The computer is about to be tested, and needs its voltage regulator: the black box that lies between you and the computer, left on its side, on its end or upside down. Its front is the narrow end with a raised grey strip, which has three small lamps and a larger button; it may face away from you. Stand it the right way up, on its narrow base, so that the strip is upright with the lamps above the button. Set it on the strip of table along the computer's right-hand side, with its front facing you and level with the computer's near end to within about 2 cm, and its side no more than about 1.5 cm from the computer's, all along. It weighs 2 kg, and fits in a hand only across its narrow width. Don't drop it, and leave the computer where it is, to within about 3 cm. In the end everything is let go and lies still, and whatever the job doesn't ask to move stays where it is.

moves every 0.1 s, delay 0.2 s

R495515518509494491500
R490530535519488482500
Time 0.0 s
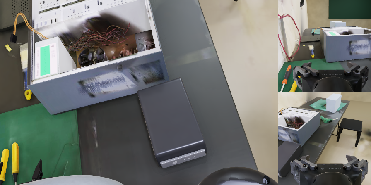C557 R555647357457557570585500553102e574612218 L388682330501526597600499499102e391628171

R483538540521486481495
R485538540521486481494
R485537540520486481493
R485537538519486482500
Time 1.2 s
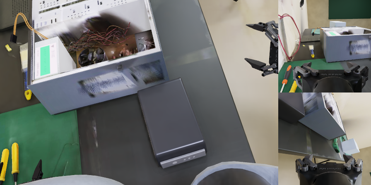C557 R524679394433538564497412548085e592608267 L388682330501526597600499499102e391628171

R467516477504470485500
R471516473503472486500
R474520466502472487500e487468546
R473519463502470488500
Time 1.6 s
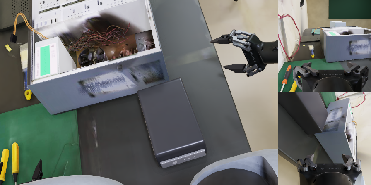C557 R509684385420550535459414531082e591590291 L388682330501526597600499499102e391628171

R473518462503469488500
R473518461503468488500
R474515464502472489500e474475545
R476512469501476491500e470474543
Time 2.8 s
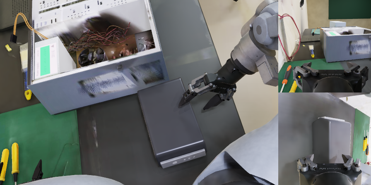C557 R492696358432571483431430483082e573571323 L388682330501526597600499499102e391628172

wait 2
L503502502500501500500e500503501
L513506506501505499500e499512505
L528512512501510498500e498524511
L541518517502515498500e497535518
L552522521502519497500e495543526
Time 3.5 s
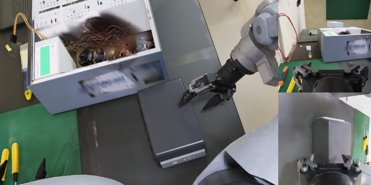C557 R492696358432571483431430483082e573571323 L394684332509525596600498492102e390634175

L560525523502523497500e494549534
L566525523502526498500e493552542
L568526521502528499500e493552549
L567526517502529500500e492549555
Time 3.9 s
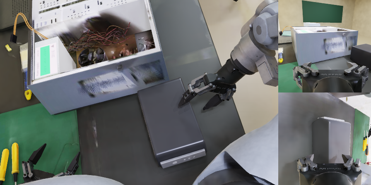C557 R492696358432571483431430483082e573571323 L418692342540520589591495460102e388652188

L562525514501530501500e491544560
L556523510500530502500e491539564
L546520508500528504500e491532565
L536519504499527505500e491524563
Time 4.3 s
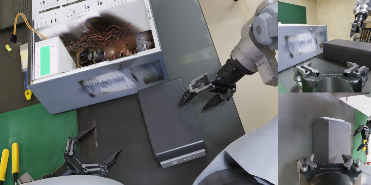C557 R492696358432571483431430483082e573571323 L447702349578520560561498421102e383671214

L526516503499524505500e491518559
L517514503499520505500e492512553
L510511501498517505500e494507543
L504508500498512504500e496504533
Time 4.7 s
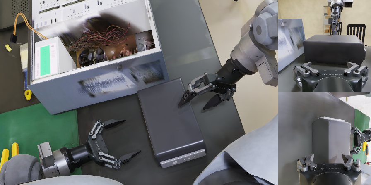C557 R492696358432571483431430483082e573571323 L458707350591526531532500405102e379678235

L501505501499507502500e497502519
L501504499499503501500e498500507
L500502500
hold
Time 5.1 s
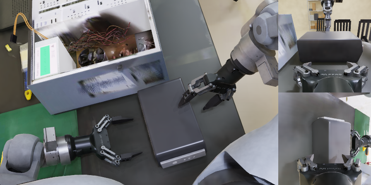C557 R492696358432571483431430483082e573571323 L458708350593529523524500403102e378679243

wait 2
R493500499 L506504500
R487500497 L512507501
R483500495 L516507502e491498508
R483501494e484490515 L515507503e487497510
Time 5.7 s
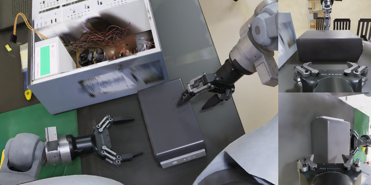C557 R489696358432571484431430483082e571570324 L460710350593529522524500403102e377679244

R485501495e482488516 L508506501
R490501495 L506503500
R490500495 L502500501
R490499495 Le491498504
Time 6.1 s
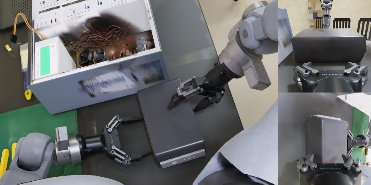C557 R484696357432572484430430483082e567567328 L464712351593529522524500403102e375679246

R489494495500499499500e488487506 Le489497504
R486488494501499496500e484478505
R483482493501499494500 L502499500
R480478493501499494500 L502499500
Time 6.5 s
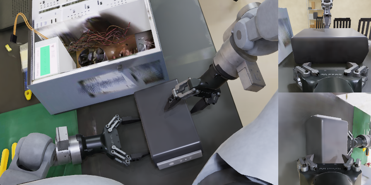C557 R482695356437576485426435482083e562562329 L464713351593530523524500403102e373678247

R476476492501499494495 L503498500
R473475492502499493495 L503497500e494498503
R471476491502498493495e468466501 L504497500e494498504
R469476490502498493506e465467501 L504497499
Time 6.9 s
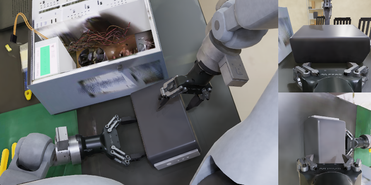C557 R479690356447584488418446481082e555552329 L463713351593530523524499403102e372678247

R470479490502498492500 L505496499
R470481490501498492500 L506495499
R470484490501498492500 L506495499
R470487490502498492500 L506495499
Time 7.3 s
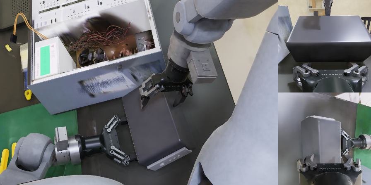C557 R470682354459591491411458480081e541540328 L463714351592531523524499403102e370678248

R469489490502498494500 L506495499
R469491490501498495500 L506495499
R472494490e487500505 L505495499e496499503
R475496491e499506507 L504495499e495498503
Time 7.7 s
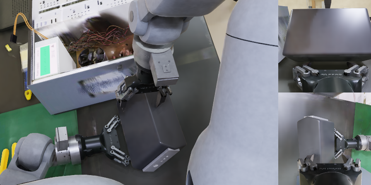C557 R459678351469595493408468479080e528533328 L463714351592531523524499403102e370677248

R481498494 L502495499
R483499495 L501495500
R486499496 L501495500
R489499496499499503500e504506504 L502495500
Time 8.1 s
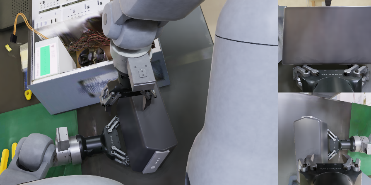C557 R454677349472596494407471477081e525533329 L463714351593530523524500403102e369677248

R490499496499499503500e506506504 L503495499
R490499496499500503500 L503495499
R490499496 L502495500
R491500496 L502495500
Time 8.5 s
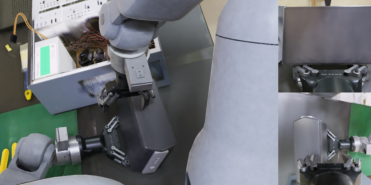C557 R454677349471596494407471477082e526534330 L463714351593530523524500403102e369677247

R491500496 L503495499
R491500496 L503495499
R491500496 L495494501500499499500e500500497
R491500496 L477492505500496498500e502500487
R493500495 L452490509501491498500e505500476
R498501497 L432491510501487499500e506498467
R499500498499499500514 L423499503500487501500e505496466
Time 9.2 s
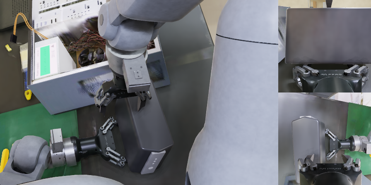C557 R451677349469595493408468477079e526534330 L455711352592528528529499404102e371677243

R499500500 L429504497500489502500e504496470
R499500502500500500496 L452503496500492502500e502496480
R499500501501500500492 L479503497499496502500e500498491
R500500501500500500492 L494502499
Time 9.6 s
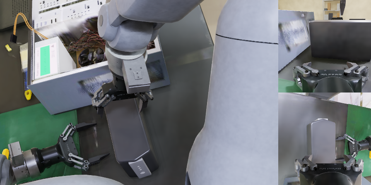C557 R451677348469595492408468477085e526534331 L429711351586529541543500410102e373676232

L497502501
L496503501
L496502500
L497502500
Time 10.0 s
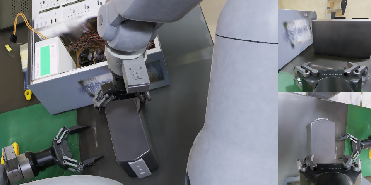C557 R451677348469595492408468477081e526534331 L428711351586530542544499410102e374676230

L498501501
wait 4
R501500500506501497500
R501501500512501493500
R500501493513500491509
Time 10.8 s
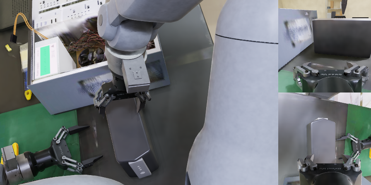C557 R451677350470595496407470478081e524533330 L427711351586530542544499410102e373676231

R500501493513500491510e490499502
R502501494513500491513e495505507
R498502492512500493508
R499502493513499492511
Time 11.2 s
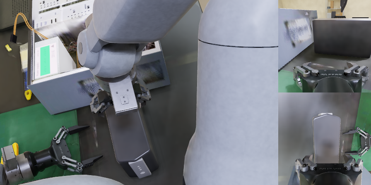C557 R452677350482597517404487475091e516531329 L427711351586530542544499410102e373676231

R501502493513499491507e475509513
R501501494507499494505e492511513
R497503491
R500500497
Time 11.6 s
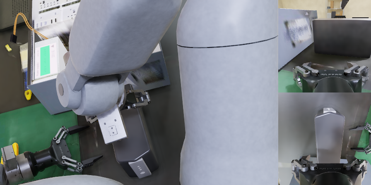C557 R452678349491594533403500474101e510532331 L427711351586530542544499410102e373676231

hold
hold
R500516501
R500532503500501500500
R502540503e495543536
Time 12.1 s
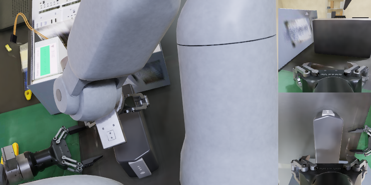C557 R452679349491594533404500474101e509537335 L427711351586530542544499410102e373676231

R501539503e503549536
R500530500
R500518501
R500507502500500499460e507516509
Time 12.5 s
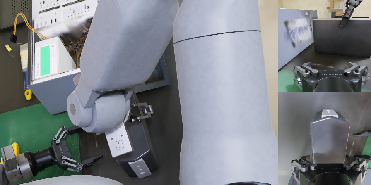C557 R452694350492594533403500475101e507549345 L427711351586530542544499410102e373676231

R500503501501500500460e509512507
R498501499500501501460
R502501500500501500460
R502501500499501500460
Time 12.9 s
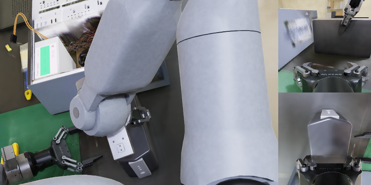C557 R451695351491594534403500474084e508553348 L427711351586530542544499410102e373676231

R502501500499501500460
R501500500
R501499500
R501496500e516511505
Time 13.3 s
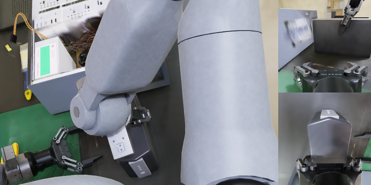C557 R451695351491594533403500475084e510554348 L427711351586530542544499410102e373676231

R501494500e521514505
R498489501
R495485501
R494480504e516499497
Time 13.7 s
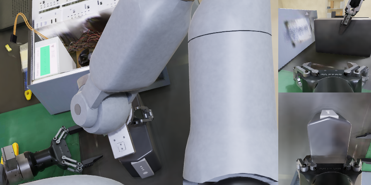C557 R454695350494595531403501476084e515557349 L427711351586530542544499410102e373676231

R493477507503499501490e519500497
R492483506503499502490
R491490504502499502490
R493493505
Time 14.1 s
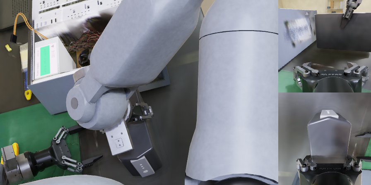C557 R454690349494595532403502475084e519557348 L427711351586530542544499410102e373676231

R493493506
R493493507502500502490
R493494507502500502490
R495495506
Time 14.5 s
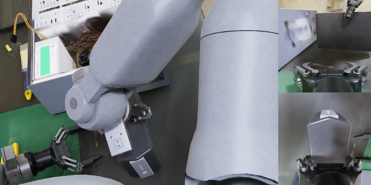C557 R453689349493595532403502475084e520557348 L427711351586530542544499410102e373676231

R497497504
R498498502
hold
hold
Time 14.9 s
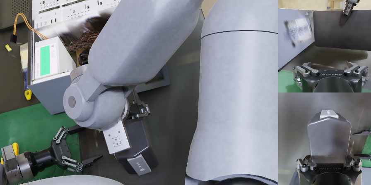C557 R452688350493594533403501475084e520556348 L427711351586530542544499410102e373676231

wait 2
R504500501
R507500501
R516501500
R523502499499501499490e522503496
R531503500e530502492
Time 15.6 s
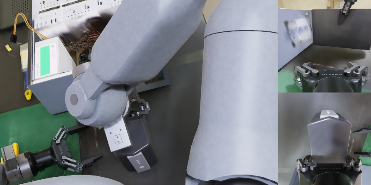C557 R455687352491594534403500475084e525556347 L427711351586530542544499410102e373676231

R536503501500502499490
R544503500499503499490
R548502501
R551502502499503499490
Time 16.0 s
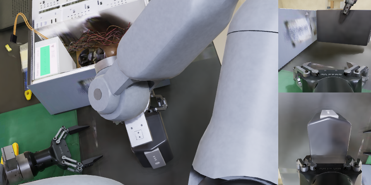C557 R467688354492594534403500477084e536555342 L427711351586530542544499410102e373676231

R551502502499503499490
R549503502499503500490
R549503503499503500490e546504462
R546502510499503500490e541505463
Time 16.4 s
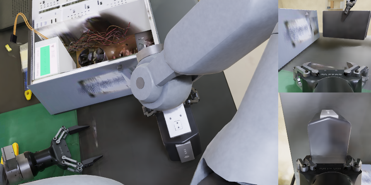C557 R486688357493594534402500480084e554554331 L427711351586530542544499410102e373676231

R543502516499504500490
R531501531
R523500542
R508499548
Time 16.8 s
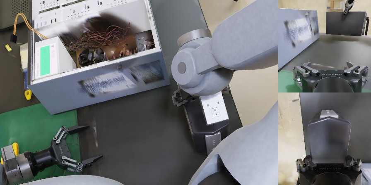C557 R501689364494594533401500483084e566555322 L427711351586530542544499410102e373676231

R501499549
R493500549
R492500548e483507523
R493500549e483508523
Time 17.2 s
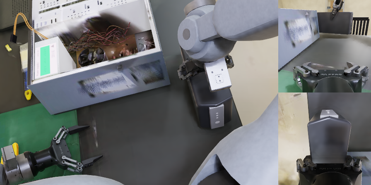C557 R502689383494594533401500483084e562556325 L427711351586530542544499410102e373676231

R492499550
R492499548
R493499547
R494499542
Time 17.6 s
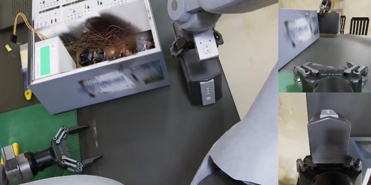C557 R498689401494594533401500483084e555558334 L427711351586530542544499410102e373676231

R494498538
R495500533
R496503529
R497505522
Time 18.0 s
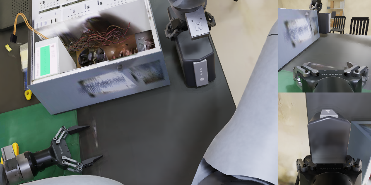C557 R495690416494594533401500483084e547561340 L427711351586530542544499410102e373676231

R498506517
R498506511
R498506507
R499505505
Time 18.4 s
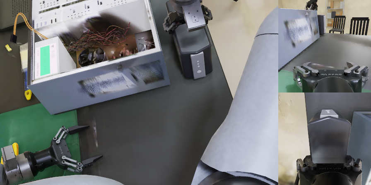C557 R495694421495594533401500483084e544564343 L427711351586530542544499410102e373676231

R498503504e501506502
R498500503501501500514
R499501501500501500514
R500501500500501500512
